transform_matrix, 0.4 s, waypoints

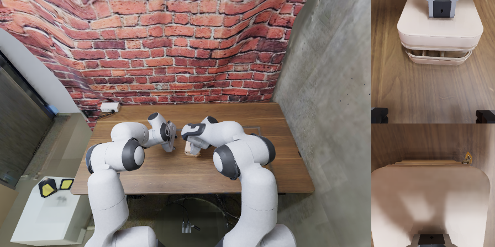R 590 -31 73, 4 41 -91, -99 16 3, 0. L 615 83 64, -6 -38 -92, -99 14 0, 76. Camera -73 -9 1140, 62 1 -79, -2 -100 -3
right matrix: -0.160 -0.986 0.037 0.590 -0.897 0.161 0.411 -0.031 -0.412 0.032 -0.911 0.073; gripper: 0.000
left matrix: -0.124 -0.991 -0.055 0.615 -0.916 0.136 -0.379 0.083 0.383 0.003 -0.924 0.064; gripper: 0.076

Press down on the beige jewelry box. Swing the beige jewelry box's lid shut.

right matrix: -0.162 -0.986 0.040 0.593 -0.895 0.164 0.414 -0.024 -0.415 0.031 -0.909 0.058
left matrix: -0.154 -0.986 -0.057 0.605 -0.913 0.164 -0.375 0.089 0.379 -0.006 -0.925 0.075; gripper: 0.078
